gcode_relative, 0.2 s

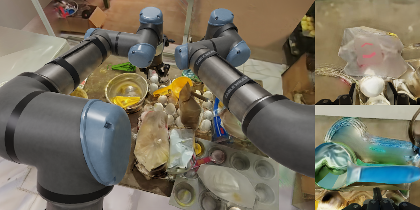R 774 -157 54, 1 0 -100, -9 -100 0, 0. L 766 64 63, 6 -1 -100, -23 -97 0, 50. Camera 158 2 741, 56 4 -83, 8 -100 0

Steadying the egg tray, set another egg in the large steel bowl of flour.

T1 G91 G1 X0.0 Y-0.4 Z0.2
T2 G91 G1 X-0.6 Y-0.3 Z-0.9 A0.0 B0.0 C0.0 S9.4
